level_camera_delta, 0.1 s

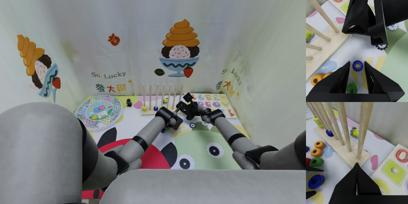R 177 651 552, -57 60 56, 70 0 72, 0. L 131 651 462, 40 82 40, 70 1 -72, 39. Base. Camera 674, 0 72 69, 100 0 0

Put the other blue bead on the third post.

R500503498499499499500 L501504500500500500497 B500500500
